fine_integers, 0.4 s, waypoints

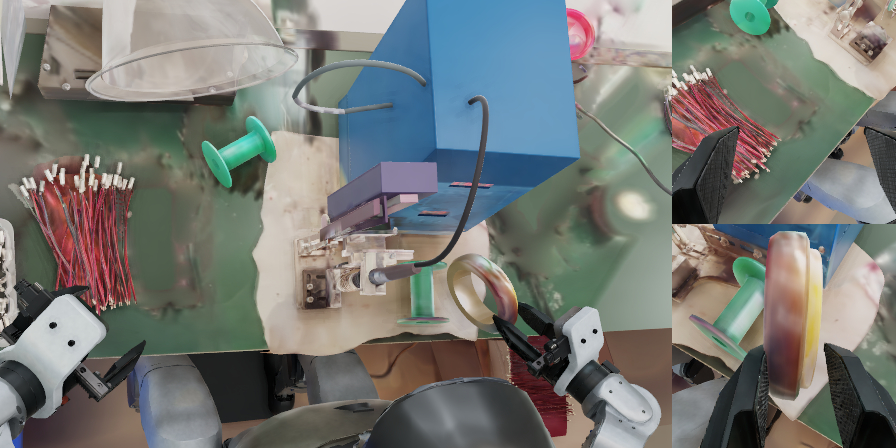R 122 -265 107, 69 41 -60, 45 -89 -9, 29. L 150 200 163, 45 -62 -64, -74 -66 13, 72. Camera 143 191 852, 13 -31 -94, -7 -95 30
12175,-26531,10698,-25147,-5420,-12248,2871,14999,19974,16257,23116,-9453,9939,7157

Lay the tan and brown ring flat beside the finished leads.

11222,-24229,10841,-23924,-6968,-12413,0,14878,18859,16064,22667,-9987,9487,7054
